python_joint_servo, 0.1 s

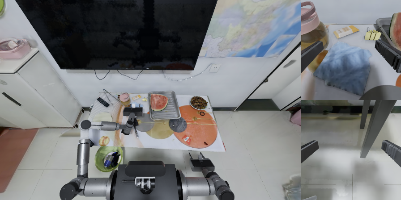R joints 42 -71 -64 -141 31 46 0, 251 -406 -89, 78 -1 -63, 0 -100 1, 92. L joints -23 86 32 -95 -43 66 -113, 638 121 105, 89 -2 -46, -1 -100 1, 77. Camera -46 -18 1027, 63 0 -78, 0 -100 0
right.servo_j([0.727, -1.243, -1.126, -2.465, 0.539, 0.808, -0.007])
right.gripper.move(0.092)
left.servo_j([-0.406, 1.492, 0.555, -1.665, -0.755, 1.156, -1.966])
left.gripper.move(0.077)

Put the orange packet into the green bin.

left.servo_j([-0.322, 1.678, 0.607, -1.348, -0.824, 1.136, -1.960])
left.gripper.move(0.076)
